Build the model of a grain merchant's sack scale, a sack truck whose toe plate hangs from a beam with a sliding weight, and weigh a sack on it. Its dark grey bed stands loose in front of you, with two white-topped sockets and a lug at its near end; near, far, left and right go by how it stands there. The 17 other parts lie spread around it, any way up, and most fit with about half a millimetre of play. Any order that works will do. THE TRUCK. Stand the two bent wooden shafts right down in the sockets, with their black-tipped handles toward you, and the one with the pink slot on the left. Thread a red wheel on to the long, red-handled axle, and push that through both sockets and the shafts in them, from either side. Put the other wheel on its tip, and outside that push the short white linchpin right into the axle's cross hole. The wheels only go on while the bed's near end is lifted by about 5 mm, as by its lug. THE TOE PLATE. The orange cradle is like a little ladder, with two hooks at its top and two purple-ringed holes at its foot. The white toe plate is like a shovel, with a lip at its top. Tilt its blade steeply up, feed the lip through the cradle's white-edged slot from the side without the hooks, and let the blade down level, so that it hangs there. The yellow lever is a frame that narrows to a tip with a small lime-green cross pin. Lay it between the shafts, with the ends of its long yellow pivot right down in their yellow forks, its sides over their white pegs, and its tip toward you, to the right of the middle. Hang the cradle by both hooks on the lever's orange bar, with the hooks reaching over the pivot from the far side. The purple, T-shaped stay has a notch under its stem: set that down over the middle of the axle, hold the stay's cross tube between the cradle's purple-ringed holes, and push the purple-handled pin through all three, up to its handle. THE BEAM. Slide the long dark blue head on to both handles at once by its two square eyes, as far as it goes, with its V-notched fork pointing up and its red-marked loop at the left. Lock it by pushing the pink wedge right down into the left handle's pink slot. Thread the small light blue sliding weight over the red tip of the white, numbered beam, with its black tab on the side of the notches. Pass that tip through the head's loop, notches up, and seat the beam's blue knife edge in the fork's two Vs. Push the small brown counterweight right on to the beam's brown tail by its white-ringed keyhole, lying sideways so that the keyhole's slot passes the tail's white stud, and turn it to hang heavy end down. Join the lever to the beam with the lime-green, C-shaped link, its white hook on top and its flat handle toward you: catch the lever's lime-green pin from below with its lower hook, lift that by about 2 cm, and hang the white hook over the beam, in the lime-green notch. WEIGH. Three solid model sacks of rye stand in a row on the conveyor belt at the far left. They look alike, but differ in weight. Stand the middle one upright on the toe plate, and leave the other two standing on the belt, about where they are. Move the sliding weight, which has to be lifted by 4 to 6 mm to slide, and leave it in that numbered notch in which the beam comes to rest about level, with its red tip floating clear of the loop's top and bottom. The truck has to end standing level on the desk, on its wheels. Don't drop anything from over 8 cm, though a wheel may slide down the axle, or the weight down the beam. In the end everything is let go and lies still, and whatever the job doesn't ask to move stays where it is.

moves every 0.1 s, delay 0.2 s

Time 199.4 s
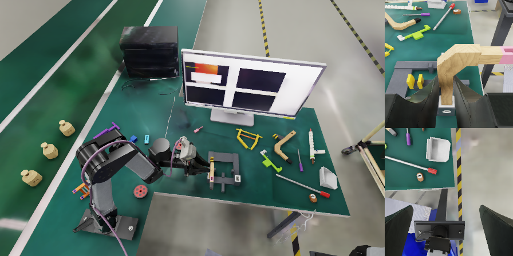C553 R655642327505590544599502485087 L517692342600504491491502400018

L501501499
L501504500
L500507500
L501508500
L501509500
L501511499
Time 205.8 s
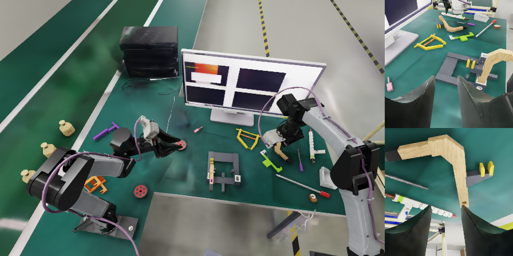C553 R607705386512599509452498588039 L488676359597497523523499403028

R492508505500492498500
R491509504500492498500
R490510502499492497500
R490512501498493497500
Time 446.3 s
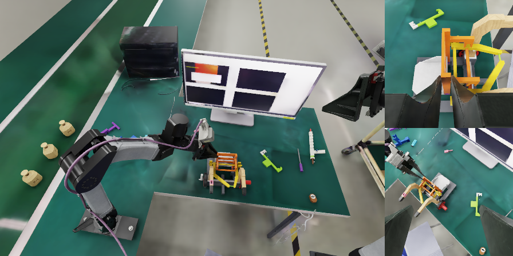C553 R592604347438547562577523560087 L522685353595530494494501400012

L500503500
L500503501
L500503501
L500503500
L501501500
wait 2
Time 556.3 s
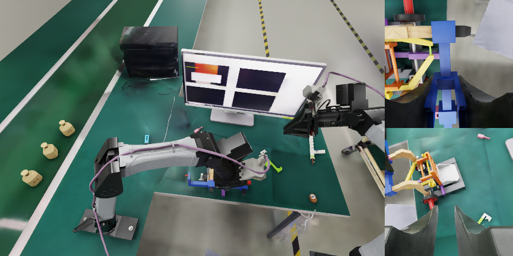C553 R581653362411542520531522592021 L529681322545589493492497400030

L502500511
L503500513
L503500515
L504500516
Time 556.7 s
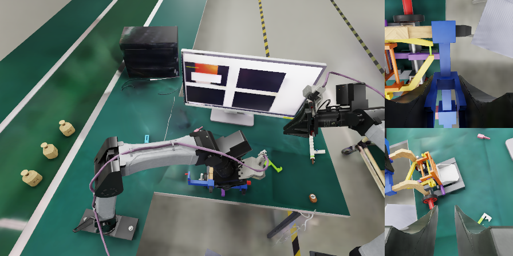C553 R581653362411542520531522592021 L529681322545589491490495401030

L505500517
L505500515
L506501514
L506501513
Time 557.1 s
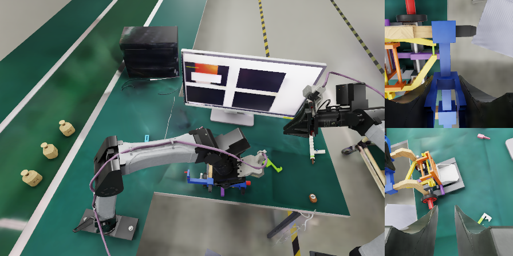C553 R581653362411542520531522592021 L528681323545589490490494401030

L506501513
L506501513
L506501513
L505501510
L504500505
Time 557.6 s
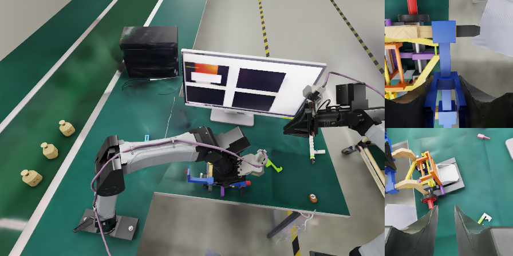C553 R581653362411542520531522592021 L529681326545589491491494401030

L504499502
L504499499
L503499498
L503499498
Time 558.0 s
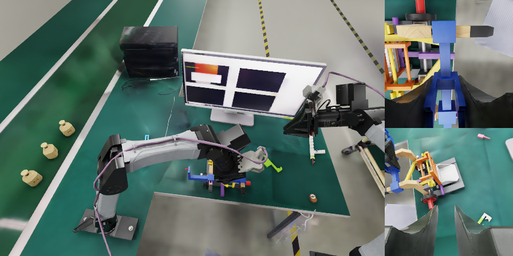C553 R581653362411542520531522592021 L529681327544589492492495400030

L503499498
L503499498
L502499498
L502499498
L502500498
L502500498
L502500498
L501500499
hold
L501500501501501500490
L501500502
L501500503
L501500503
L500500503
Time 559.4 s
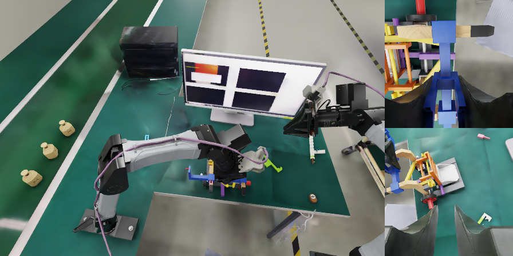C553 R581653362411542520531522592021 L529681327545589492492496400030

L500500502
L500500502
L500500502
L500500502
L499500502
L499500502
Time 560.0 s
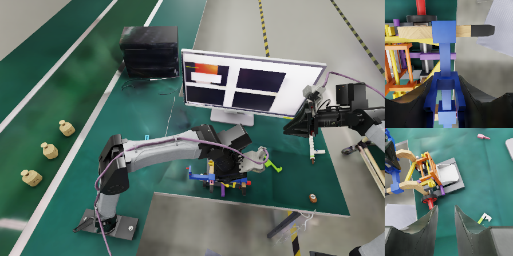C553 R581653362411542520531522592021 L530681328545589493491496400030

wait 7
L500500501501501500524
L500500501501501500524
L499500501500501500520
L491512493497500505500
L491512492497499505500
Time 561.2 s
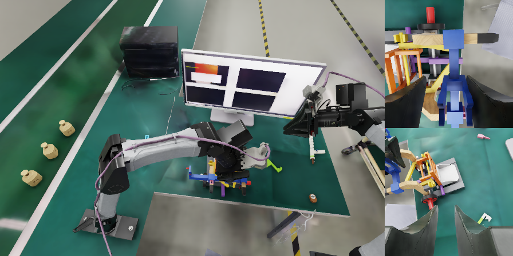C553 R581653362411542520531522592021 L532678330549587495490500400053

L491512493497499505500
L491512493497499505500
L492500493497499503500
L493487494
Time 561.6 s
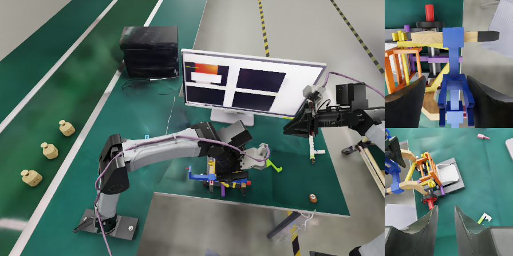C553 R581653362411542520531522592021 L531680330547588495490499401053

L495473496
L499459499500500497500
L503452502501500495500
L502454503501500495500
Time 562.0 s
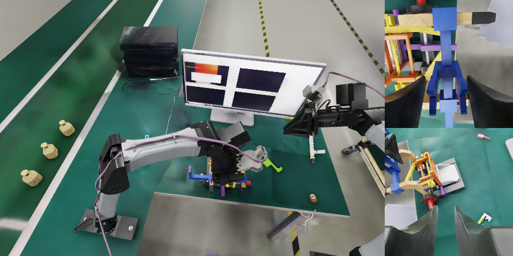C553 R581653362411542520531522592021 L526676328541591493490496401053

L498459506501498495500
L494466509500496495500
L487483518501492495488
L481494525501488493488
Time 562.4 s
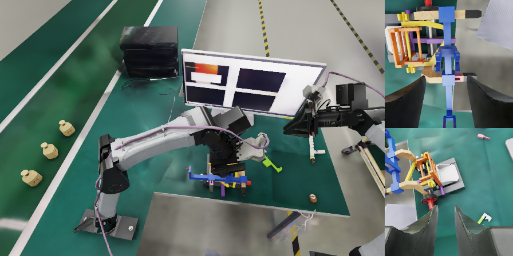C553 R581653362411542520531522592021 L524662330544590495492498400053

L477498524501487493494
L480501525501487493500
L487506528501488493500
L489513532500488494500
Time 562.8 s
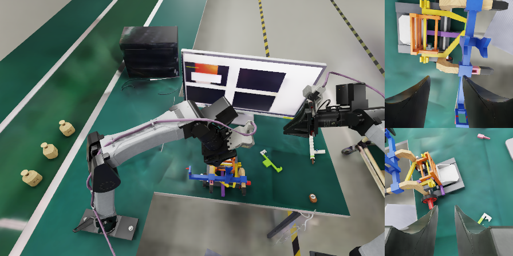C553 R581653362411542520531522592021 L519664339549587502504500400041

L491510521499491497500
L492508520499492497500
L495508524501492495500
L493513531501491494500
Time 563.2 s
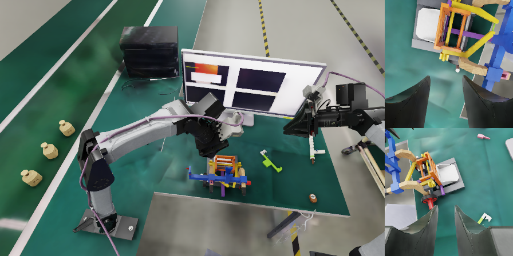C553 R581653362411542520531522592021 L516669348551586508515500401041

L493509521500493496500
L492509520499493496500
L493511524500493495500
L490516529500491495500
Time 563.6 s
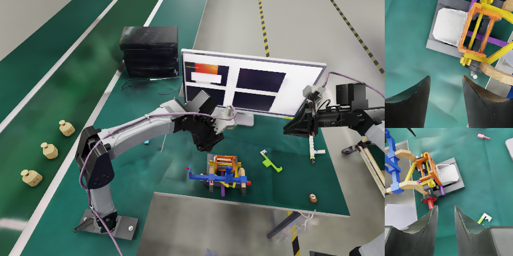C553 R581653362411542520531522592021 L514675357553583514524501403041

L492512519499494496500
L492514517498494496500
L492517522499493496500
L488522528499492496500
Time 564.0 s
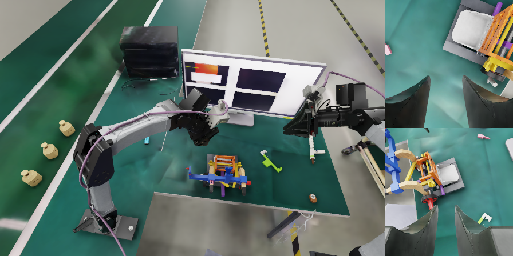C553 R581653362411542520531522592021 L511679367555580522532503405041

L492519518497494497500
L492524517497494498500
L492527521497494497500
L488530528497492497500
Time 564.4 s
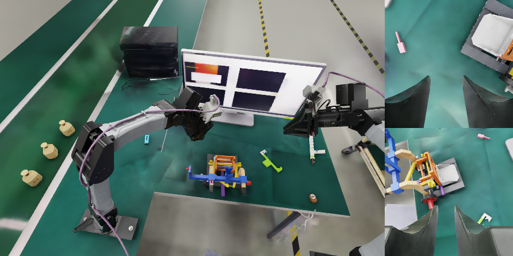C553 R581653362411542520531522592021 L507683376556578529541504409041

L491526518496494498500
L494526518497495497500
L496526522498495496500
L493531528498493496500
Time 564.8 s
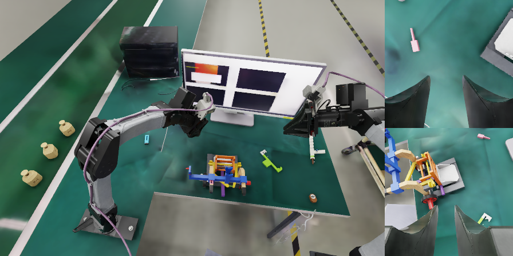C553 R581653362411542520531522592021 L503689384555576534548504412041

L493528517496494498500
L497528516496495498500
L502525518498496498500
L502526521498496498500
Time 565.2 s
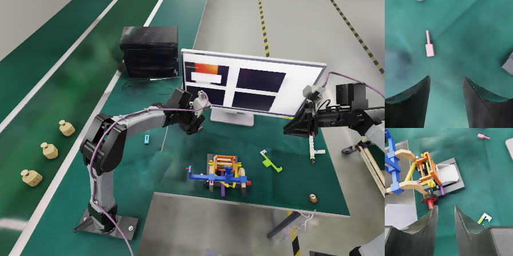C553 R581653362411542520531522592021 L501696393555574539554504416041

L502522521498496498500
L504510518500496497500
L506503517501497496500
L506501516502497496500
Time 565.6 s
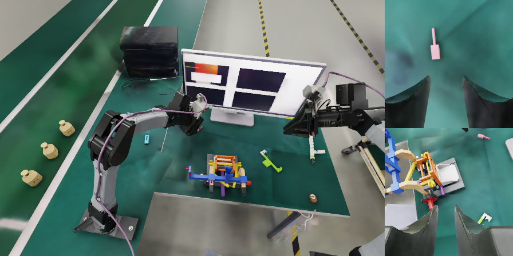C553 R581653362411542520531522592021 L500705398553575539557502418041

L505503516501497497500
L504505514500497497500
L504505514501498497500
L504504514501498497500
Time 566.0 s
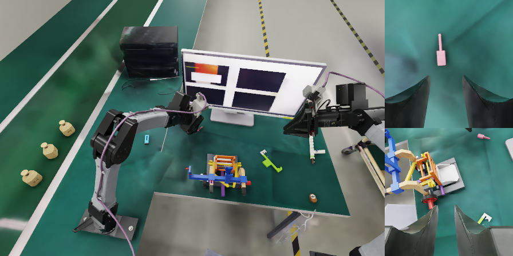C553 R581653362411542520531522592021 L501707401553574541559502419041

L505504513501498498500
L505503512501498498500
L505501510
L505499509
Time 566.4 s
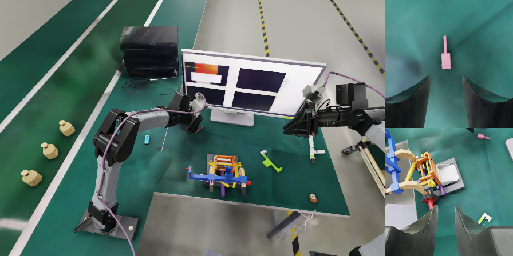C553 R581653362411542520531522592021 L500709403553573542560502420041

L505498509
L505498509
L504498508
L504499508
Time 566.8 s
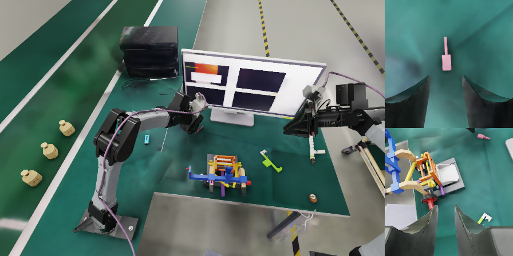C553 R581653362411542520531522592021 L501709403553573542560502420041

L503500505
L502500503
hold
hold
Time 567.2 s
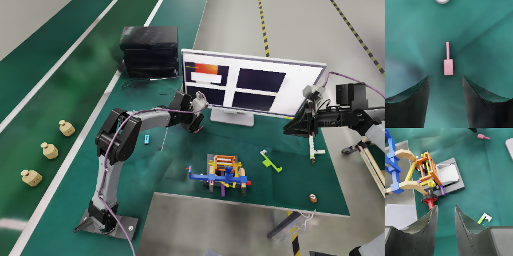C553 R581653362411542520531522592021 L502709405554572543561502421041

hold
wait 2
L503506500499500500500
L506512500498499500500
L505512499
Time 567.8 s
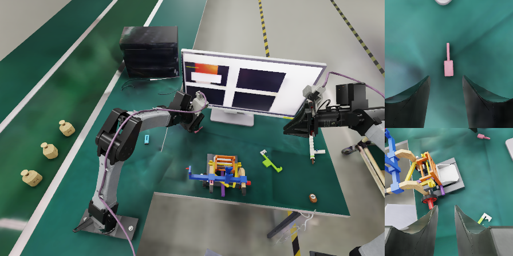C553 R581653362411542520531522592021 L502709405554572544561502421041

L505512499
L506510500498499501500
L506509500
L506509498
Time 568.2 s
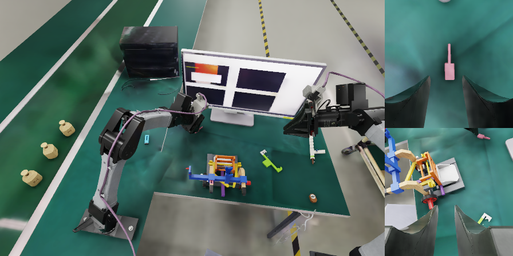C553 R581653362411542520531522592021 L502713406553573543563500422041

L506509497
L507507497
L508506498
L509506498
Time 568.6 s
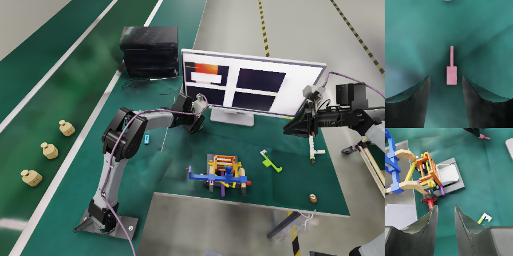C553 R581653362411542520531522592021 L503716407552574543564500423041

L508506497
L507504496
L506502495
L506501496
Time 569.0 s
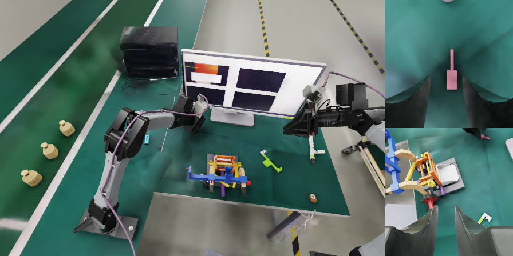C553 R581653362411542520531522592021 L504717408552574543564500423041

L506501496
L506501496
L505501496
L503500498
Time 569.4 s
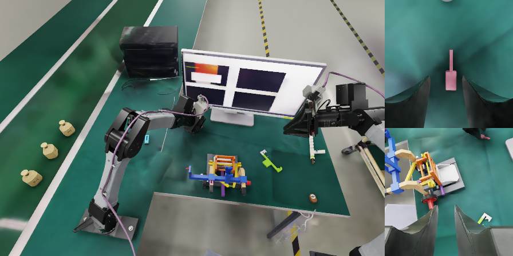C553 R581653362411542520531522592021 L504718408552574543564500423041

hold
hold
hold
L499500500500499500460
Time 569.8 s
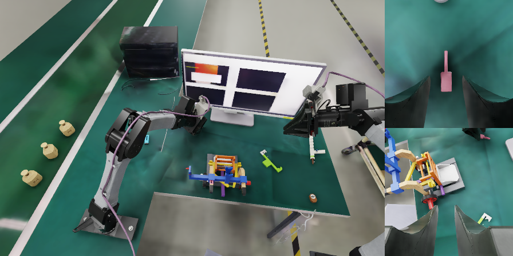C553 R581653362411542520531522592021 L505718407552574543563500422041

L499500500500500500460
L499500499500500500481
L499500499500500500488
L499501499500500500488
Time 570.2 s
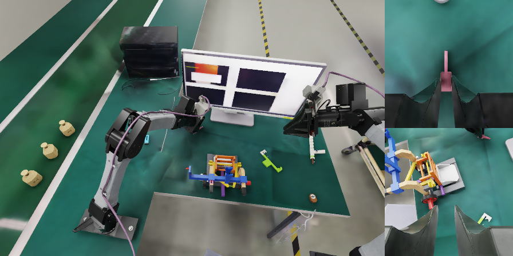C553 R581653362411542520531522592021 L505718407552574543563500423013

L499500499500500500488
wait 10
L499488499
L499476499
L505458492501504504490
L513441488505507507490
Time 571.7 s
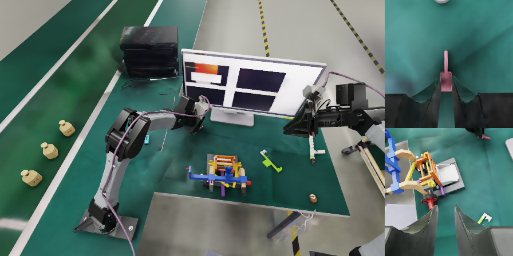C553 R581653362411542520531522592021 L504717406551575541563499423013

L522429484510513510490
L526421482515517511490
L522422480516518513490
L515428478516518514490
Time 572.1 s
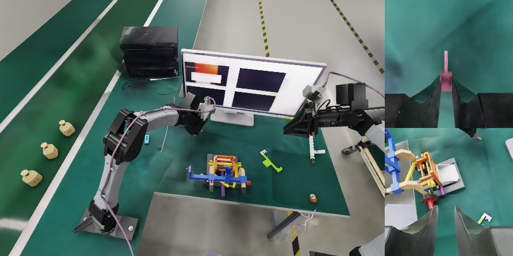C553 R581653362411542520531522592021 L507707396544584533555504416013

L510431477516518515490
L506432476515519514490
L502431475515519514490
L500430474515520513490
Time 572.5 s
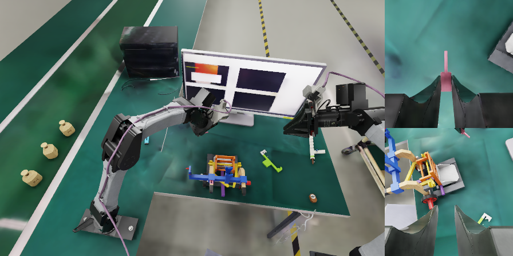C553 R581653362411542520531522592021 L509692383534589530534518408013

L497431473516520512490
L495433473515520512490
L492438473514520513490
L491442474514521512490
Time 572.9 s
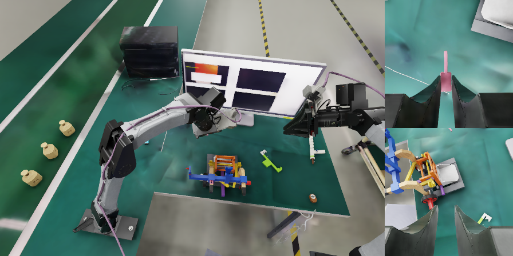C553 R581653362411542520531522592021 L507676371524593530509528405013

L491449476514521512490
L491453476513521512490
L493458478513521512490
L494463479513521512490
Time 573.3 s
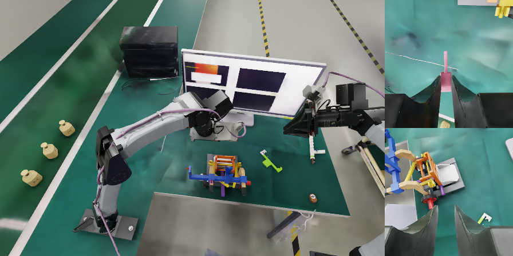C553 R581653362411542520531522592021 L504665361514593532482535408013

L496468481513521512490
L497470483512521512490
L499475484512521512490
L502479485512521512490
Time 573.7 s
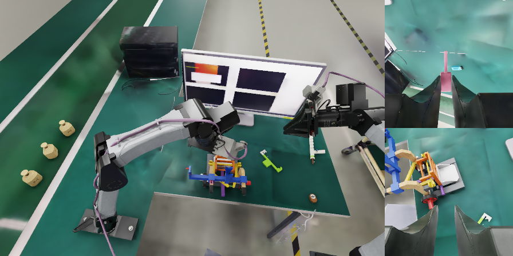C553 R581653362411542520531522592021 L503659352507593537456536418013

L505484485512521513490
L504490485511520514490
L505496485511520515490
L506499486511520516490
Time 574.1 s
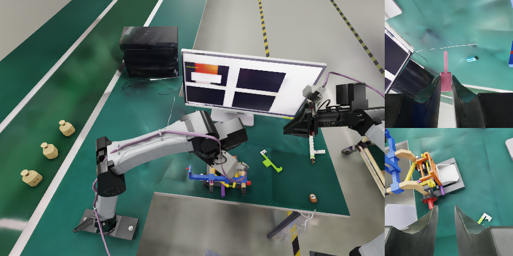C553 R581653362411542520531522592021 L506657346504589545435536433013

L507500485511521516490
L508501485511521516490
L509502485512521516490
L511501484512521516490
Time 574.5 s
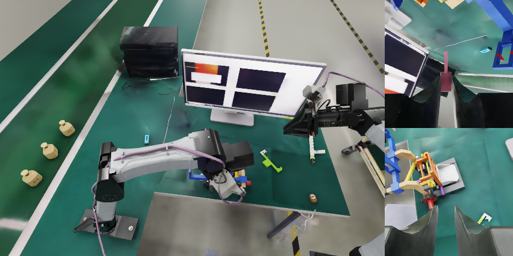C553 R581653362411542520531522592021 L509659339500585552417529452013

L511501484512521516490
L511502484512521516490
L510505483512521517490
L511505482513521517490
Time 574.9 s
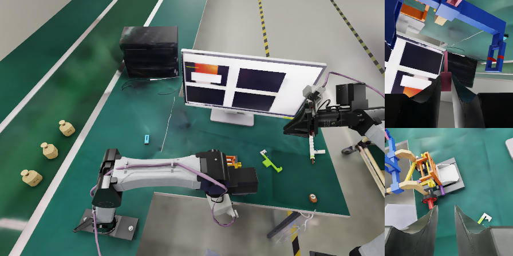C553 R581653362411542520531522592021 L512660333500580559406521472013

L511505483513519516490
L511505486512517515490
L509504491510513512490
L507507496507509508490
